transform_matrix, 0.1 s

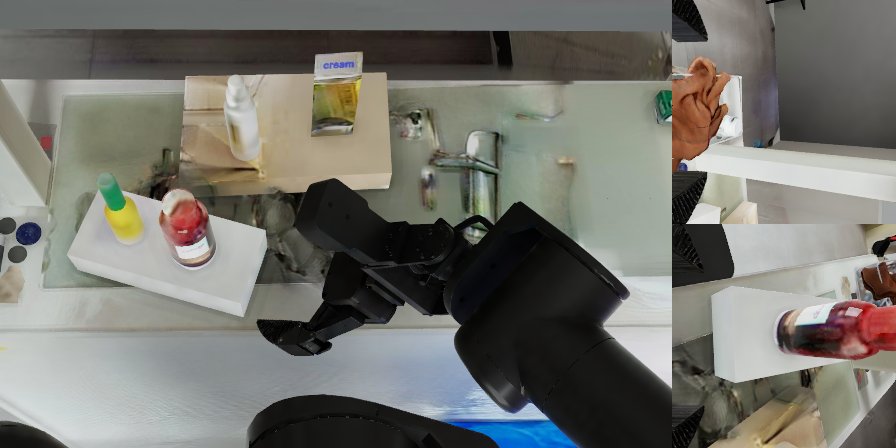R 305 -182 25, 23 67 -70, 95 -33 0, 105. L 260 222 164, 95 -15 -27, -15 -99 1, 105. Camera 5 -214 857, 40 -4 -92, -2 -100 3
right matrix: 0.230 0.945 0.231 0.305 0.663 -0.326 0.674 -0.182 0.712 -0.002 -0.702 0.025; gripper: 0.105
left matrix: 0.270 -0.149 0.951 0.260 -0.030 -0.989 -0.146 0.222 0.963 0.011 -0.271 0.164; gripper: 0.105

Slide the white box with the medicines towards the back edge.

right matrix: 0.220 0.950 0.220 0.307 0.667 -0.311 0.677 -0.176 0.712 -0.002 -0.702 0.025
